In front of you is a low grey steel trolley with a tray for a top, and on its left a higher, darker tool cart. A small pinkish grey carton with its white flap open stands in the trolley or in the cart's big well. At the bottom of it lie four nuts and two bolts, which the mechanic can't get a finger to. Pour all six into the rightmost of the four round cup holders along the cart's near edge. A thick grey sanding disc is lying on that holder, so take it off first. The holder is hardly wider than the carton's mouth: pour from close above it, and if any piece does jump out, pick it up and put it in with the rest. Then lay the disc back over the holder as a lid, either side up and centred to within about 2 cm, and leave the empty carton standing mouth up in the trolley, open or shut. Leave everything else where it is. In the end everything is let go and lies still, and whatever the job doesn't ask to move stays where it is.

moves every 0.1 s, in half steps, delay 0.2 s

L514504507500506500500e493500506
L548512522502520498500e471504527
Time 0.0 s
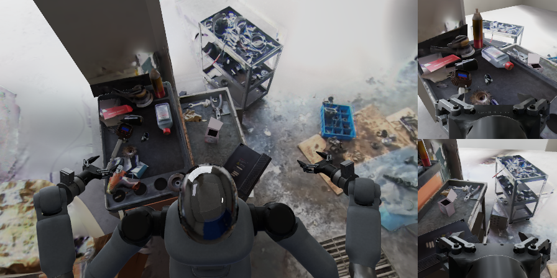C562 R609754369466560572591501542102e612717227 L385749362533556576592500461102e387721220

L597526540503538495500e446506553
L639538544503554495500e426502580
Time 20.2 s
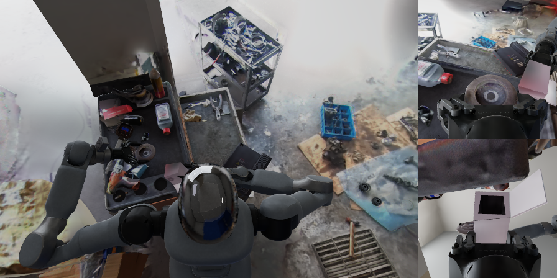C562 R459768354401486506497482402054e616750323 L424759374571563531546492411098e359718262

R517464531472508511490
R521466538468508511490
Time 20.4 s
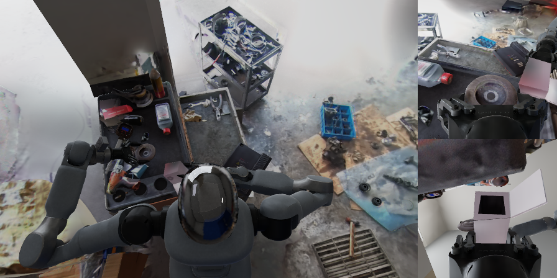C562 R459765355402483509495475403054e616750322 L424759374571563531546492411098e359718262

R522470542468508511490
R526480550466510512490
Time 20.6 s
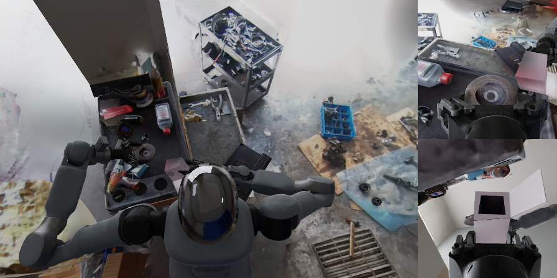C562 R461761359403480514494463407054e617749322 L424759374571563531546492411098e359718262

R527486549466510514490e506506480
R528494551466510514490e503508479
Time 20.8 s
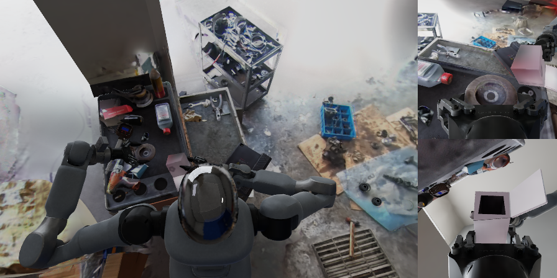C562 R463758364405478520493451413054e618749320 L424759374571563531546492411098e359718262

R528498553466510512490
R529504555466508512490
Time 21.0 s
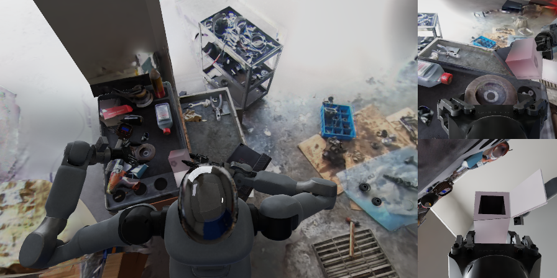C562 R466757369407476527493440420054e618750319 L424759374571563531546492411098e359718262

R528504553466508514490
R529508555466510512490
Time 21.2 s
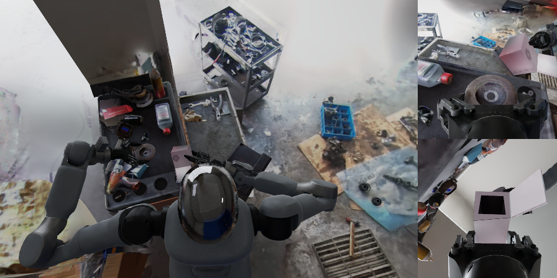C562 R468757373408475531493432427054e618750318 L424759374571563531546492411098e359718262

R526510552466510512490
R528512553466510514490
